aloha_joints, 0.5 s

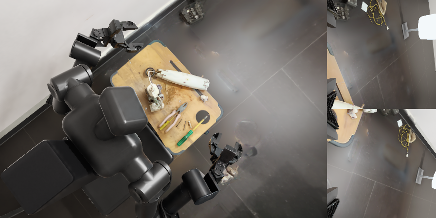R joints 24 -22 -30 -152 -8 70 39, 378 -331 229, 75 24 -62, 36 -93 9, 74. L joints 22 7 31 -150 -9 58 -58, 373 317 229, 80 -31 -52, -37 -93 -1, 78. Camera 126 -145 1460, 8 9 -99, 77 -64 0
[0.387, 0.114, 0.537, -2.610, -0.162, 1.012, -1.010, 0.94, 0.426, -0.389, -0.524, -2.658, -0.137, 1.218, 0.683, 0.90]

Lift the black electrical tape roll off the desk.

[0.555, 0.189, 0.534, -2.381, 0.058, 0.602, -0.967, 0.92, 0.467, -0.689, -0.413, -2.626, -0.073, 1.082, 0.734, 0.87]
